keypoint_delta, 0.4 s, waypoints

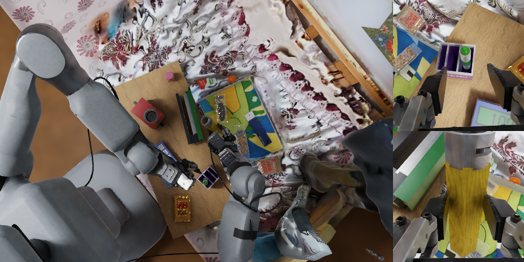R 52 1197 68, -26 77 59, 71 -26 65, 37. L -18 1123 -110, 48 84 -26, -54 5 -84, 44. Camera 1390, -1 100 5, 100 1 0

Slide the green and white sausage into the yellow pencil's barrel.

R500500500526490524474509476 L534555484497500499491505492
